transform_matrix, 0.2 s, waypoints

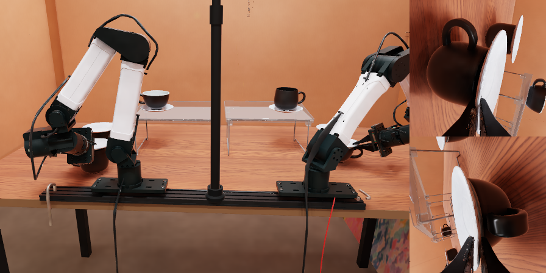R 268 -458 77, 62 65 -44, -31 -31 -90, 5. L 126 411 96, 89 10 -44, 44 6 90, 6. Camera -806 8 443, 95 5 -31, 5 -100 0
right matrix: 0.724 -0.308 0.618 0.268 -0.690 -0.314 0.652 -0.458 -0.007 -0.898 -0.440 0.077; gripper: 0.005
left matrix: -0.120 0.438 0.891 0.126 0.993 0.063 0.102 0.411 -0.012 0.897 -0.442 0.096; gripper: 0.006

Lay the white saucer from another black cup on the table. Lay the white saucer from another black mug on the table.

right matrix: 0.729 -0.317 0.607 0.265 -0.684 -0.325 0.652 -0.460 -0.010 -0.891 -0.454 0.077; gripper: 0.000
left gripper: 0.000
